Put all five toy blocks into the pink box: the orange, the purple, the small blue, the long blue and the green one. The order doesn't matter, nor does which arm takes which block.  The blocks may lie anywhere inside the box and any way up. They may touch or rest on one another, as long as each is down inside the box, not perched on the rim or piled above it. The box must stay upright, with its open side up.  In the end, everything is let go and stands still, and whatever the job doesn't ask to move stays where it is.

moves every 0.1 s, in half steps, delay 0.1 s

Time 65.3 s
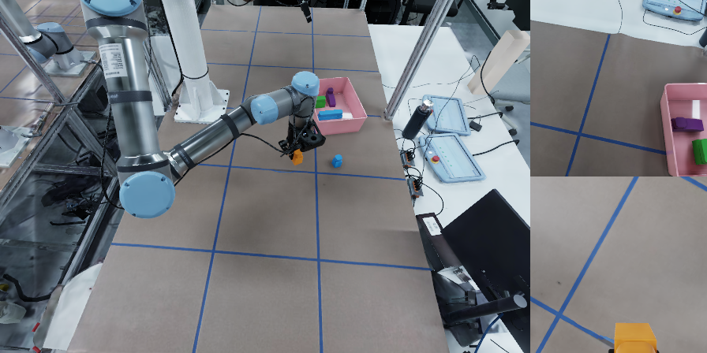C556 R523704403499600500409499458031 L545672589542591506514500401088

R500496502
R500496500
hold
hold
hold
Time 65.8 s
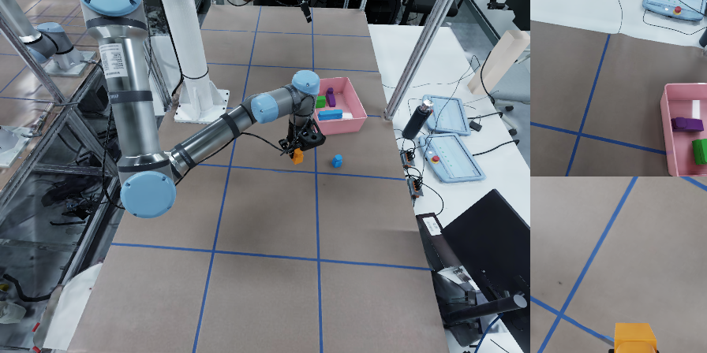C556 R523704403499600500409500459031 L545672589542591506514500401088

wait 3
R509506505
R530516519500502500490
R565534543500506500490
R608554576500510500490
R646570614498514500490
R675582654498516500490
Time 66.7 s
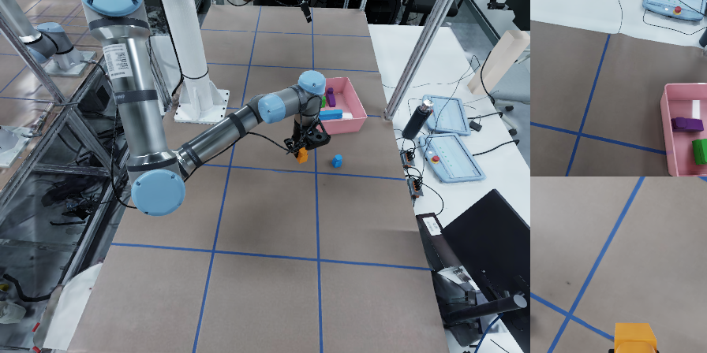C556 R530707407500600500408500461031 L545672589542591506514500401088

R643566632498514500490
R654568663500516500490
R660568695500518500490
R628552662500514500490
R634552700500516500490
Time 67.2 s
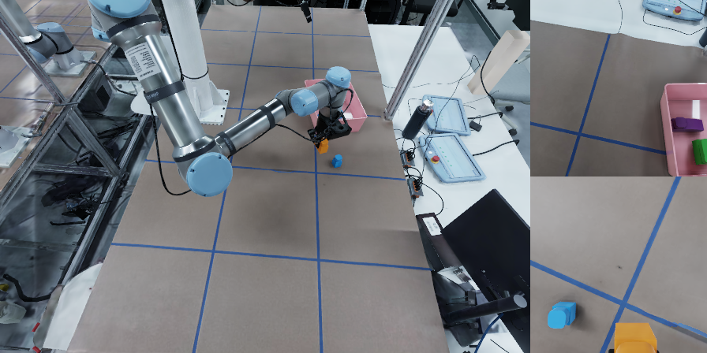C556 R554718430499600499405499468031 L545672589542591506514500401088

R632546728500518500490
R601536687500514500490
R600530714500516498490
R589522727500518498490
R581516742500518500490
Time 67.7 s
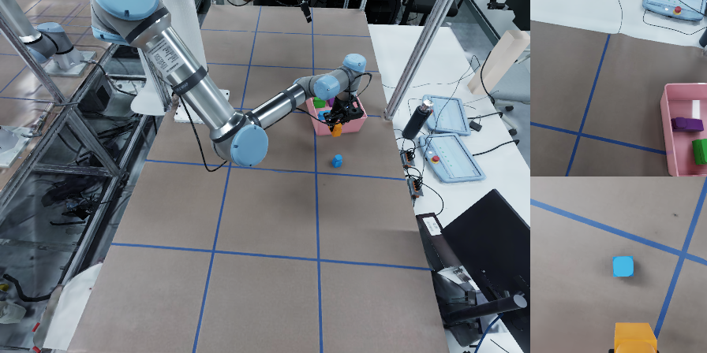C556 R572724459500600499403499476031 L545672589542591506514500401088

R559510692500514500490
R546504682502514500490
R532500655502512500490
R523498624502508500490
R515498589
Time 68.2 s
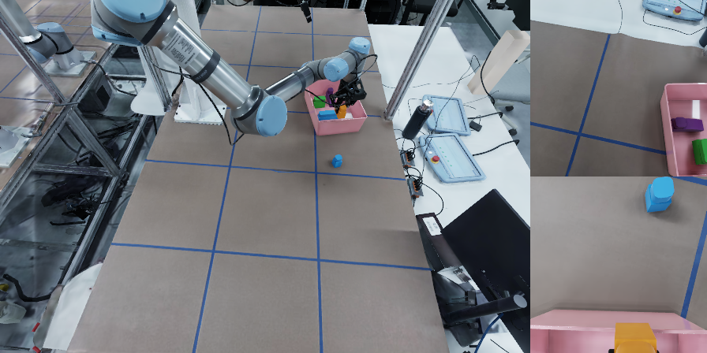C556 R581726488500600500401500484031 L545672589542591506514500401088

R509498555
R504500532
R502500518
R499500510
R499500506
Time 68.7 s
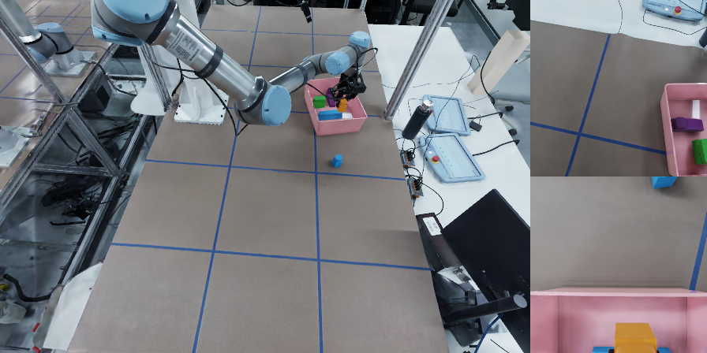C556 R583725496500600500401500485031 L545672589542591506514500401088

hold
hold
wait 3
R500512498
R500524498
R500536498
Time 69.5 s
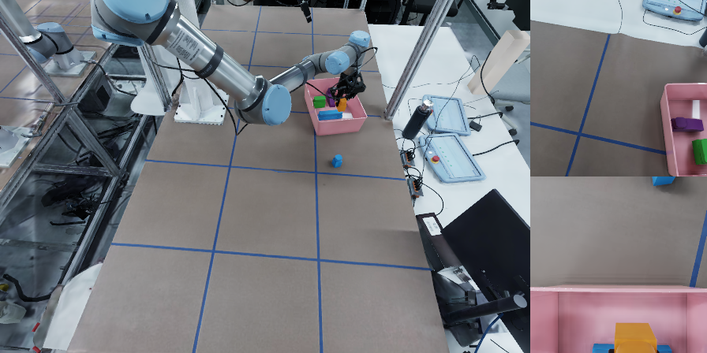C556 R582725497500600500401500485031 L545672589542591506514500401088

R500546496
R499550494
R499552494
R499552494
R499552494
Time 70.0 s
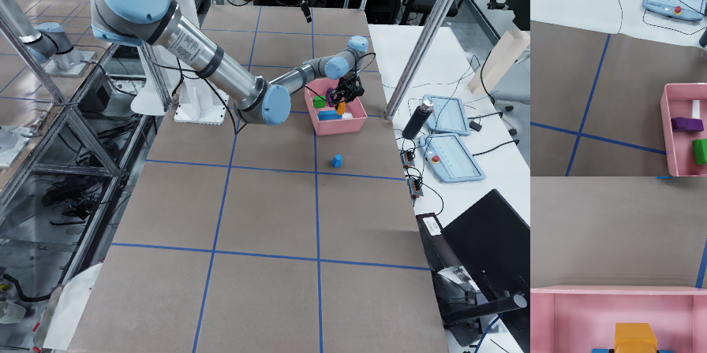C556 R583731497500600501401500485031 L545672589542591506514500401088

R500554496
R500552496
R500552496
R500550498
R500550500
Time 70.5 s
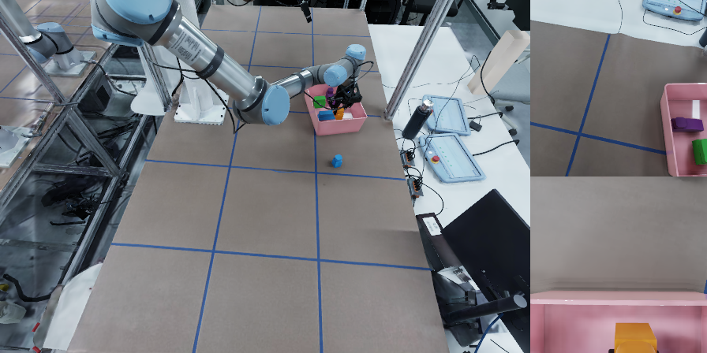C556 R582739496500600500401500485031 L545672589542591506514500401088

R500550502
R500550502
R500548502
R500548500
R500548500
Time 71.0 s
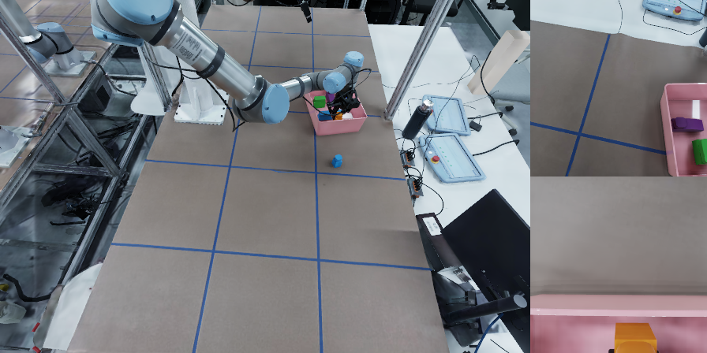C556 R582746496500600500401500485031 L545672589542591506514500401088

R500546500
R502542500
R502534502
R500526502
R500518502500500500518
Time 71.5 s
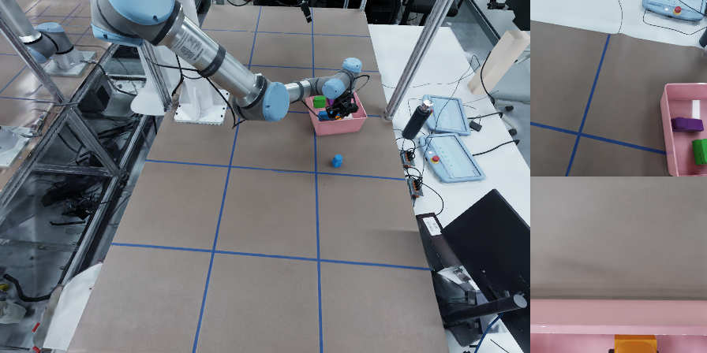C556 R582753496500600500401500485031 L545672589542591506514500401088

R500512502500500500518
R500506500500500500518
R500502500500500500518
R500482500500500500518
R500466500
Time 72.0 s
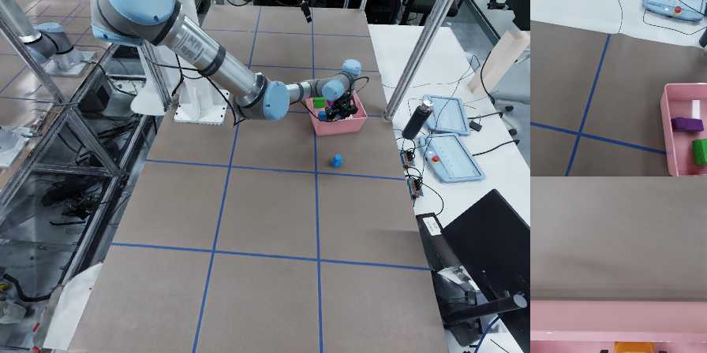C556 R582755496500600500401500485047 L545672589542591506514500401088

R500430500
R501402494
R500368484498500500538
R499346478498500500538
R498352464498496500538
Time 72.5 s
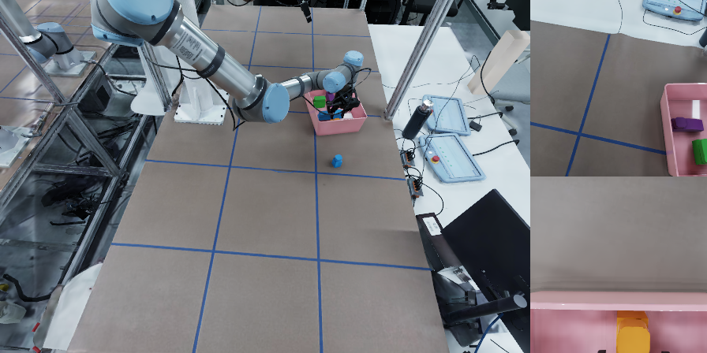C556 R582743497500600500401500485049 L545672589542591506514500401088

R495364454500492500538
R494396450500486500530
R494422450500484500516
R496452462500486500500
R499472472500490500500
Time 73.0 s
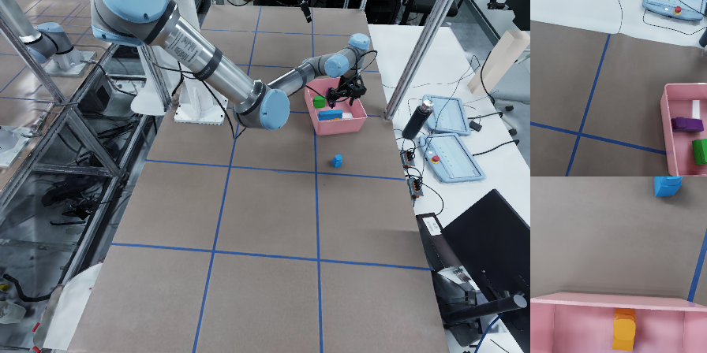C556 R582725492500600500402500480087 L545672589542591506514500401088

R500486482
R501492488
R501496492
R501498494
R501500494
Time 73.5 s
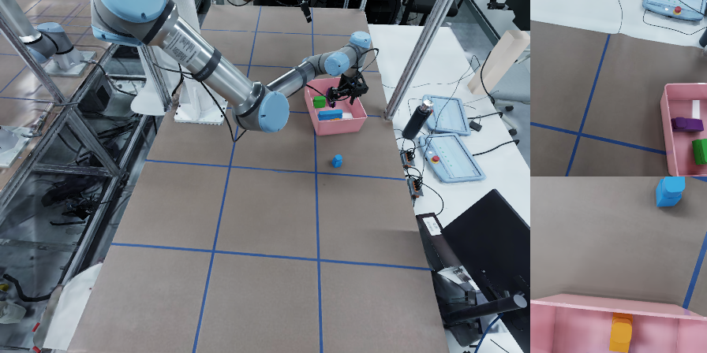C556 R581722490500600500403500477087 L545672589542591506514500401088

R502500496
hold
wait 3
R499514472
R496548402500496500500
R488586310500492500500
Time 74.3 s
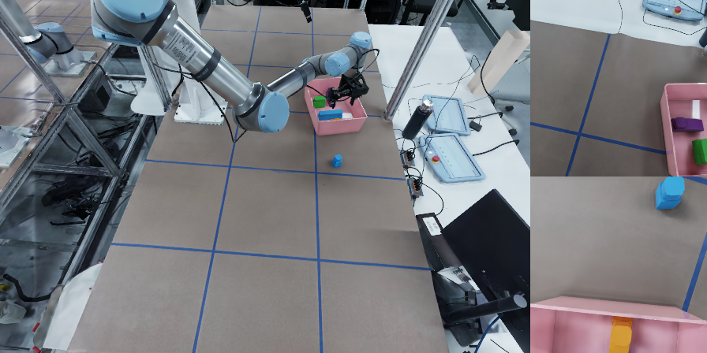C556 R582723488500600500403500477087 L545672589542591506514500401088

R472612231500486500500
R473594270500488500500
R461590259500488500500
R460570301500490500500
R469548357500492500500
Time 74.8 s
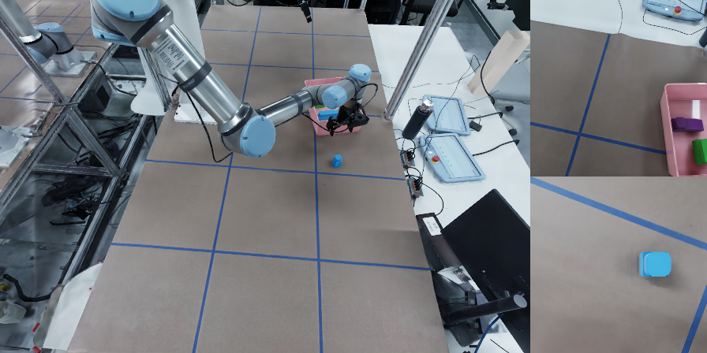C556 R578737456500600500404500472087 L545672589542591506514500401088

R479530408
R488516451
R495506478
R497502490
hold
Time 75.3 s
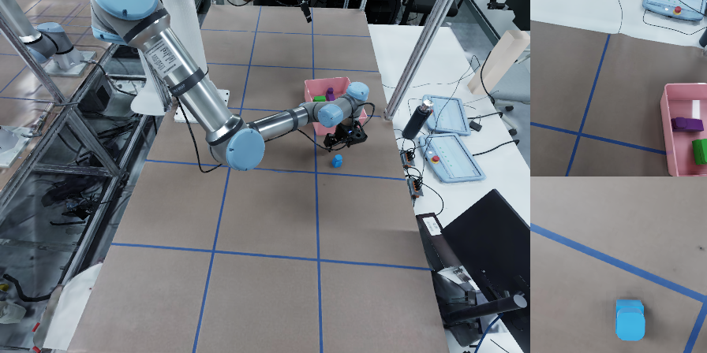C556 R575741441499600500405499469087 L545672589542591506514500401088

hold
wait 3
R504510498
R505520491
R507530487
R508538485500502500500
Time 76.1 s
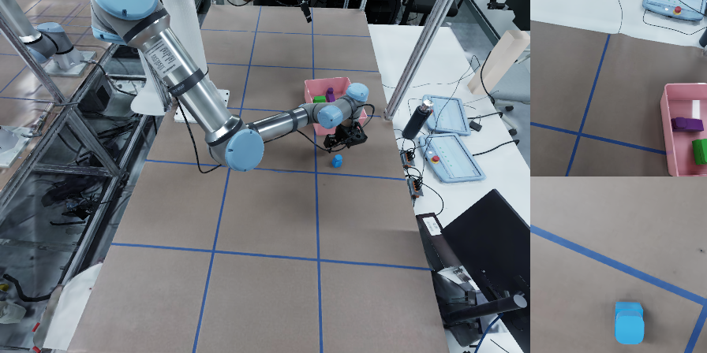C556 R575742440500600500405500469087 L545672589542591506514500401088

R508542485
R507544487
R505546489
R505548491
R503548494
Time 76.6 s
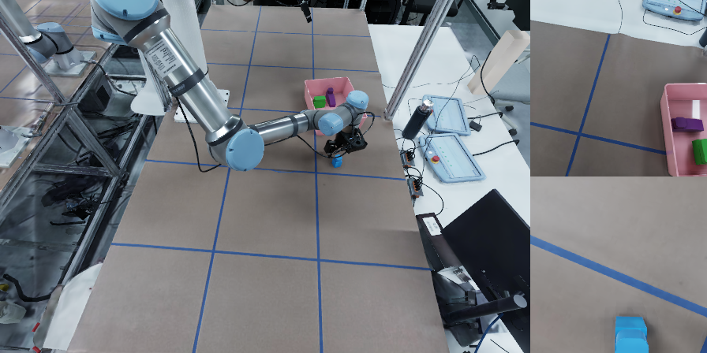C556 R576748438500600500405500470087 L545672589542591506514500401088

R504548496
R502546498
R502546500
R500538502500502500460
R500532502500502500460
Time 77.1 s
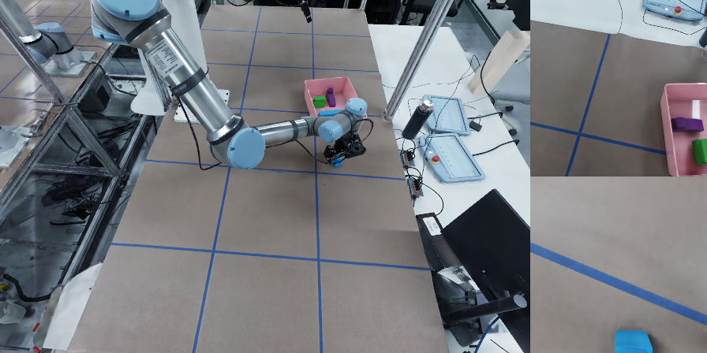C556 R577755436500600500405500470087 L545672589542591506514500401088

R500522504500502500460
R500514504
R498506504500500500460
R498502504500500500460
R498500504500500500460
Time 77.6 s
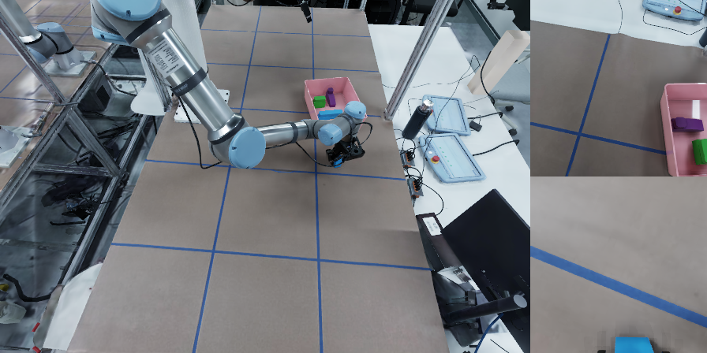C556 R577758436500600500404500471049 L545672589542591506514500401088

R498498504500500500460
R498498504500500500460
R498498502500500500468
R499486508500500500469
R497472512500500500469
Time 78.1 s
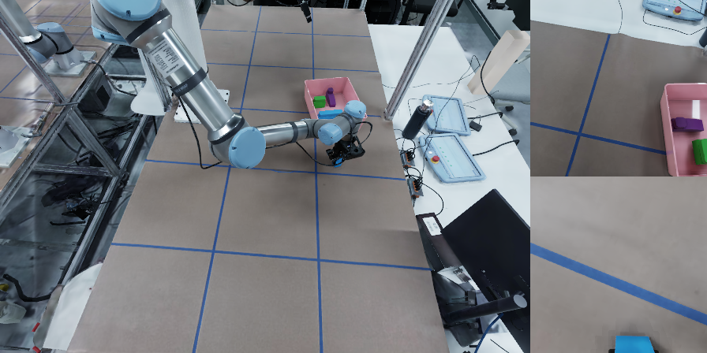C556 R577757437500600500404500470031 L545672589542591506514500401088

R497450539500502500490
R497430561500506500490
R496410589500508500490
R497398613500510500490
R498390633500510500490
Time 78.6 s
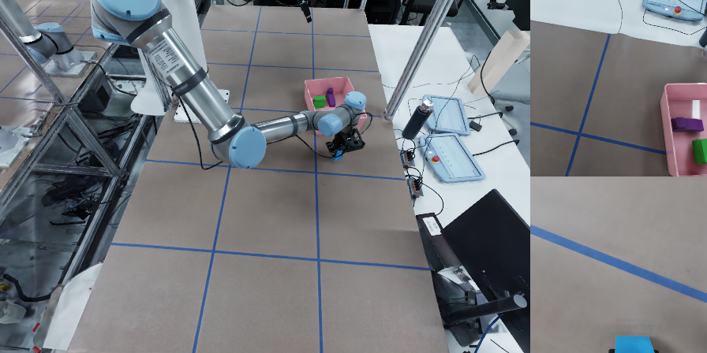C556 R576750443500600500404500472031 L545672589542591506514500401088

R495390644500510500490
R495416613500508500490
R496416617500508500490
R494416622500508500490
R494410634500508500490
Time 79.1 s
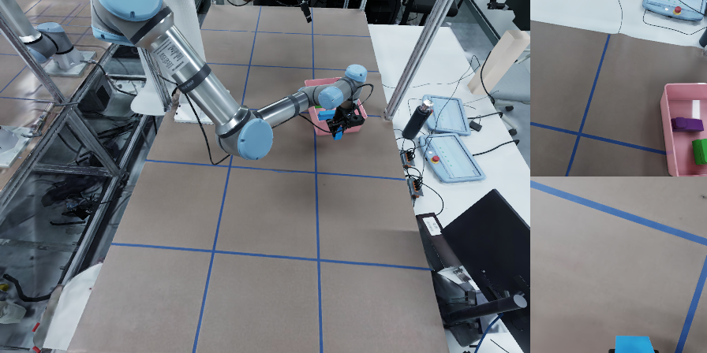C556 R576735461500600500403500477031 L545672589542591506514500401088

R495402646500508500490
R494408638500510500490
R495416625500510500490
R496434601500510500490
R495448579500510500490
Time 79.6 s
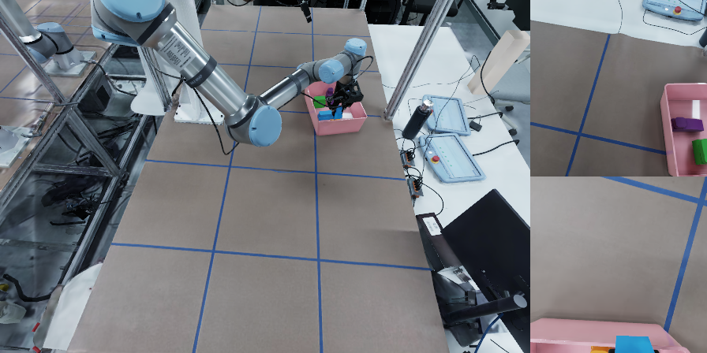C556 R575722481500600500402500482031 L545672589542591506514500401088

R498466553500508500490
R498478534
R498488520
R499494512
R501498508
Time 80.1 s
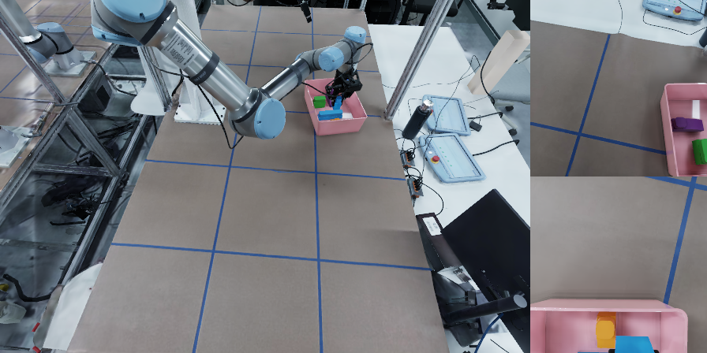C556 R575717488500600500401500485031 L545672589542591506514500401088

R501498506
R500498504
hold
hold
hold
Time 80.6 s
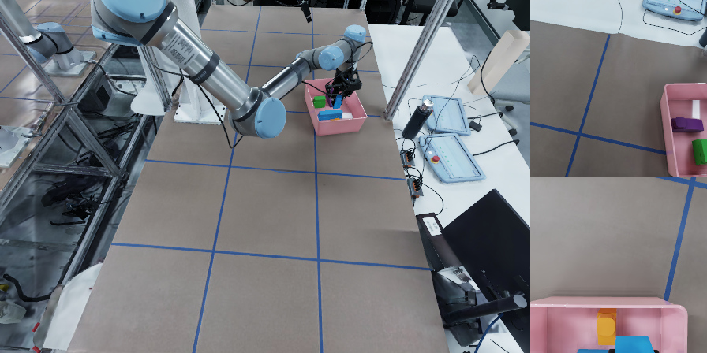C556 R575716489500600500401500486031 L545672589542591506514500401088

hold
R499506510
R499508522
R498512532
R499514540
R499516542
R499516544
R499518544
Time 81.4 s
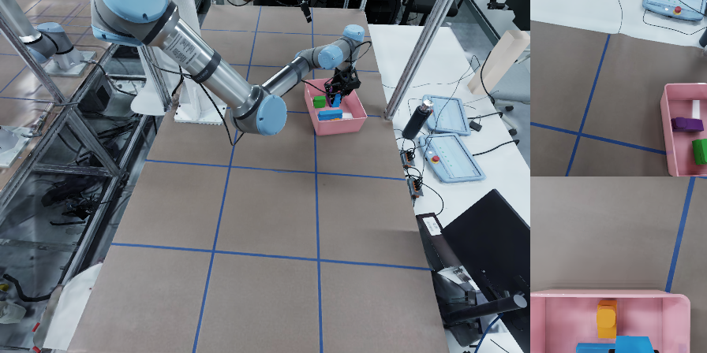C556 R575718494500600500401500486031 L545672589542591506514500401088

R497518547
R497520547
R497520547
R499522544
R499522544
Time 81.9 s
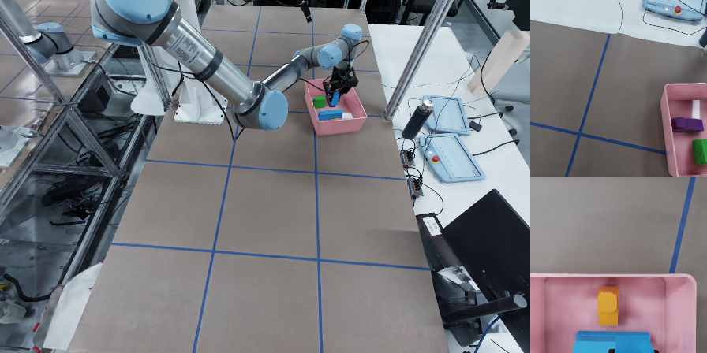C556 R574721500500600500401500486031 L545672589542591506514500401088

R499524542
R499524542
R499524542
R499526542
R499526542
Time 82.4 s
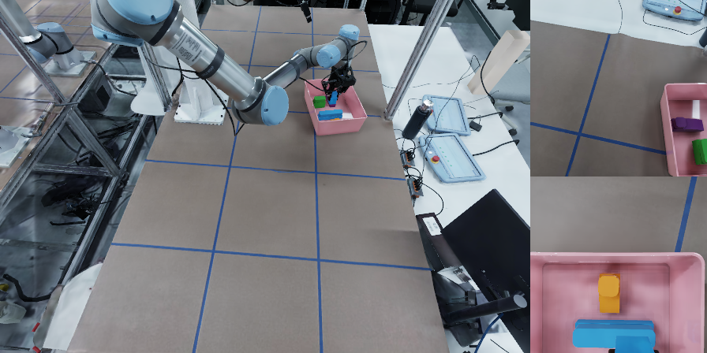C556 R574725507500600500401500486031 L545672589542591506514500401088

R499528540
R499530540
R499532538
R498532536
R498534536
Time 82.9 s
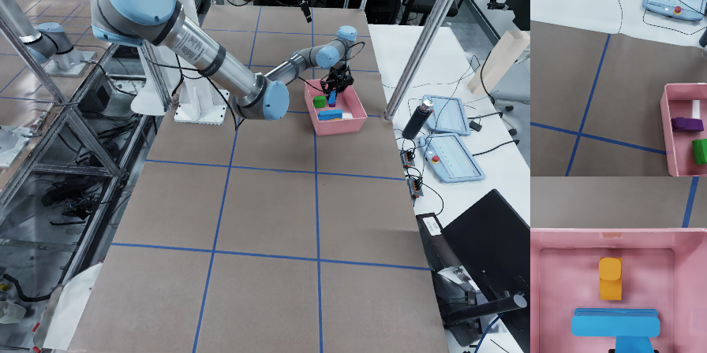C556 R574729513500600500401500486031 L545672589542591506514500401088

R498534534
R498536534
R500538532
R500538530
R499540528
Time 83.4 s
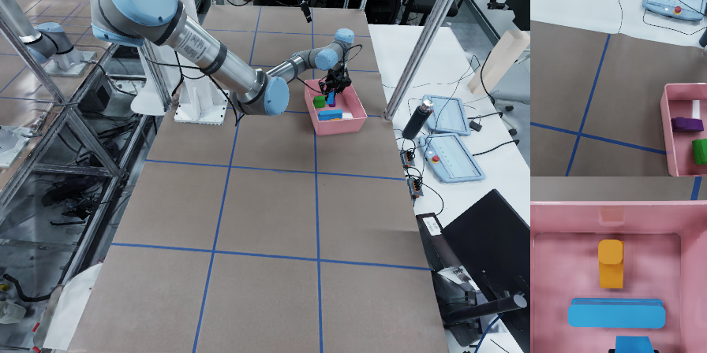C556 R573735518500600500401500486031 L545672589542591506514500401088

R499540526
R499542524
R499542522
R500544520
R500544518
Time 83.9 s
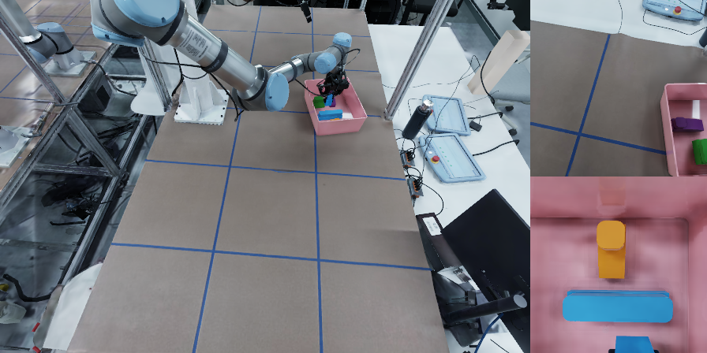C556 R573741521500600500401500486031 L545672589542591506514500401088

R500546516
R500546514
R499546512
R501548510
R501544508
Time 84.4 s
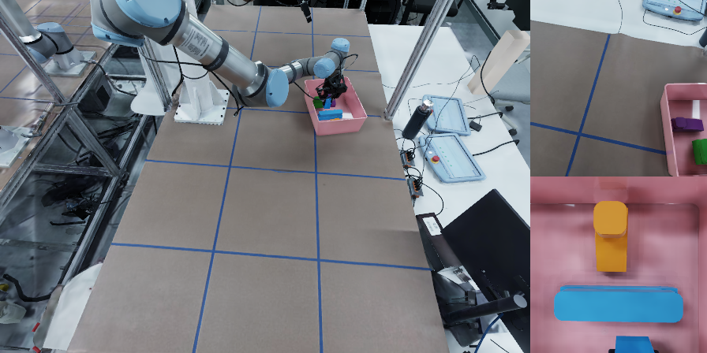C556 R573748523500600500401500486031 L545672589542591506514500401088

R501540506
R500532504
R500526504
R500518502500498500518
R500512502500498500518
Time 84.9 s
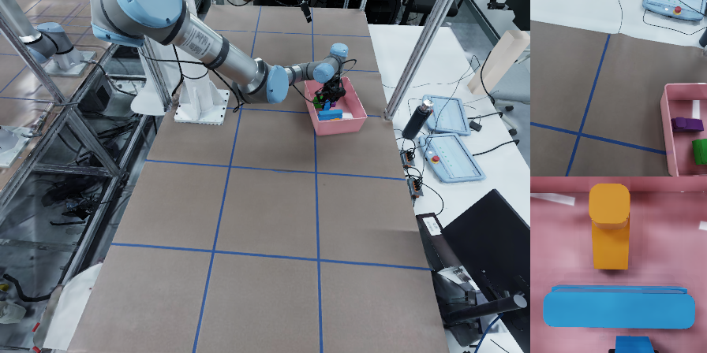C556 R573754524500600500401500486031 L545672589542591506514500401088

R500506502500500500518
R500500502500500500518
R500482502502500500518
R500466502
R500432498
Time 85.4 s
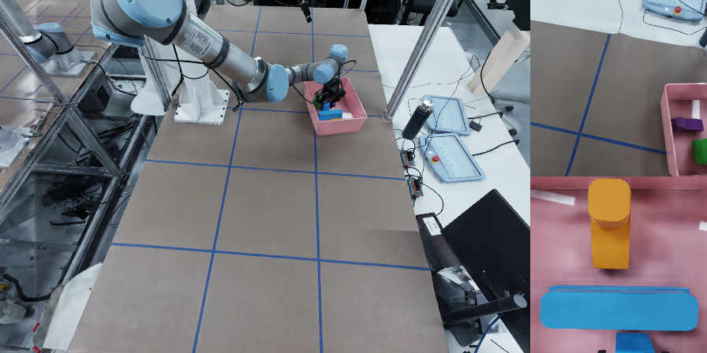C556 R573754525500600500401500485049 L545672589542591506514500401088

R499408490
R488386467500500500538
R474372447500500500538
R458370420500500500538
R446372402500500500538
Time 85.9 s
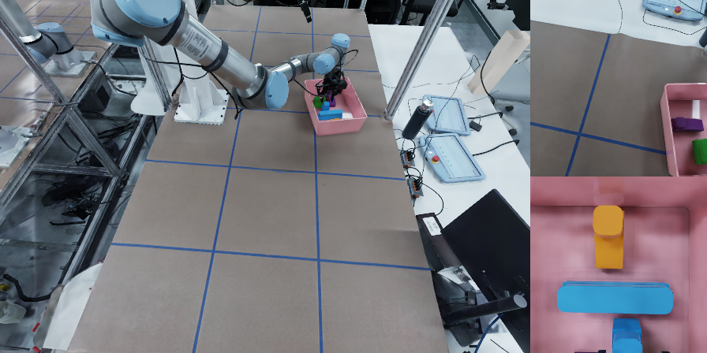C556 R572740523500600500401500485053 L545672589542591506514500401088

R436378389500500500530
R432382381500500500516
R429388375
R444416402
R444418400
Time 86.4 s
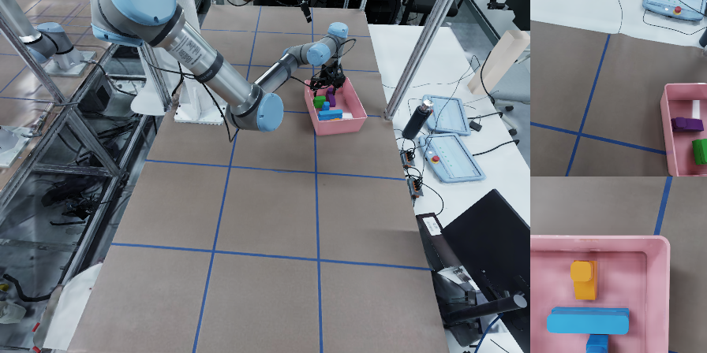C556 R563722508500600500401500485087 L545672589542591506514500401088

R449428409
R449432411
R459444424
R466454438
R477470456
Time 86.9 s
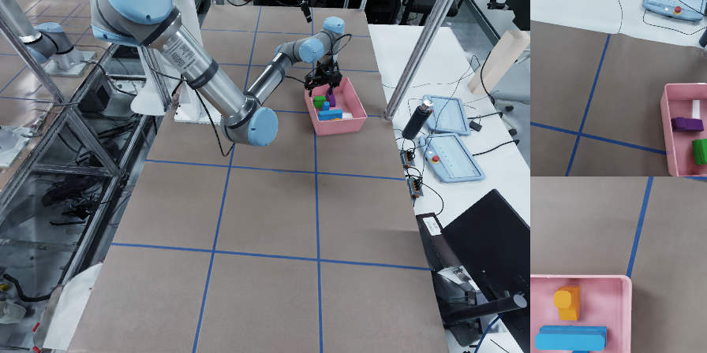C556 R555712495500600500401500485087 L545672589542591506514500401088

R487482471
R492490483
R497494488
R499496492
R501498494
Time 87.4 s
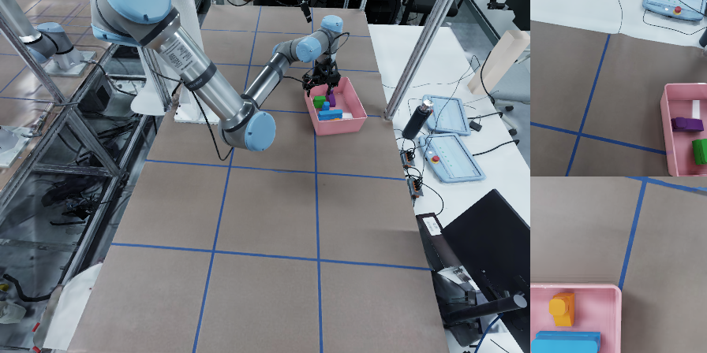C556 R553709491500600500401500485087 L545672589542591506514500401088

R501498494
hold
hold
hold
hold
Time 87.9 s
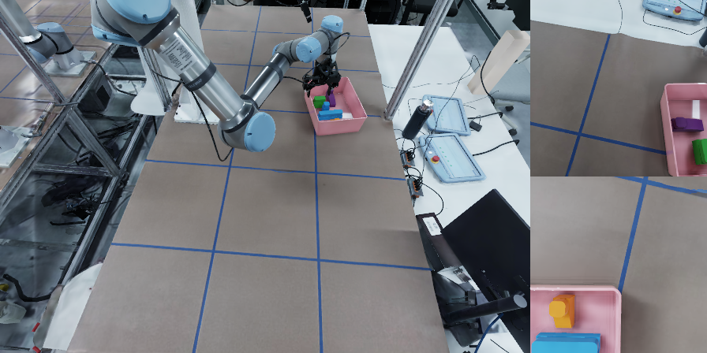C556 R553709490500600500401500485087 L545672589542591506514500401088

hold
hold
hold
hold
hold
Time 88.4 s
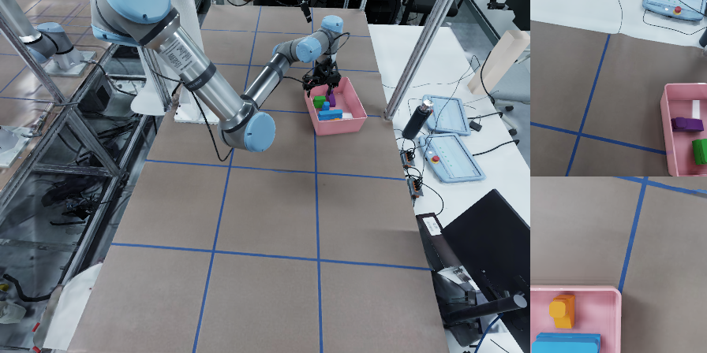C556 R553709490500600500401500485087 L545672589542591506514500401088

hold
hold
hold
hold
hold
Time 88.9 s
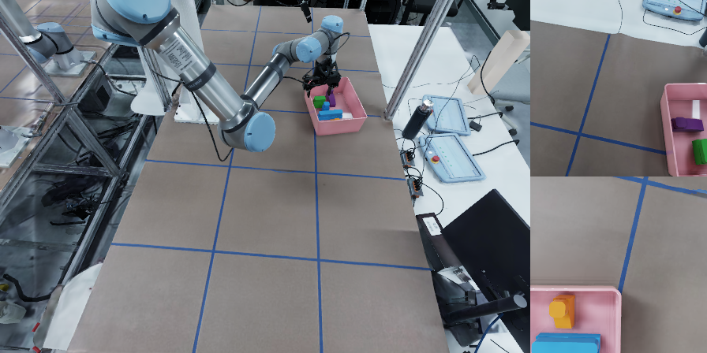C556 R553709490500600500401500485087 L545672589542591506514500401088

hold
hold
hold
hold
hold
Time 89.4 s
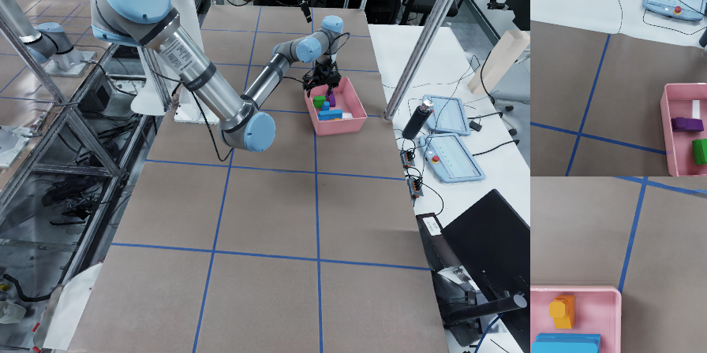C556 R553709490500600500401500485087 L545672589542591506514500401088

done
